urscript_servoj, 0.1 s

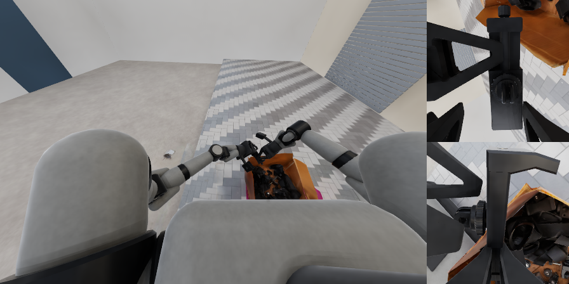R joints -16 52 -22 -112 28 69 -46, 464 -202 423, 3 47 -88, 61 -70 -36, 6. L joints -17 18 -49 -94 -88 -21 -13, 490 -160 455, 39 -81 -43, 12 51 -85, 56. Torso joints 240. Base. Camera 64 59 964, 69 -1 -72, 0 -100 0
servoj([-0.2825, 0.9134, -0.3760, -1.9469, 0.4821, 1.1987, -0.8028]) # right
rq_move(237) # right
servoj([-0.2923, 0.3225, -0.8616, -1.6411, -1.5442, -0.3745, -0.2283]) # left
rq_move(97) # left
set_torso([0.240])
set_base([0.000, 0.000, 0.0000])

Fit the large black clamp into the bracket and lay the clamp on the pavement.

rq_move(255) # right
servoj([-0.2928, 0.4284, -0.8616, -1.7468, -1.5056, -0.3745, -0.2425]) # left
rq_move(96) # left
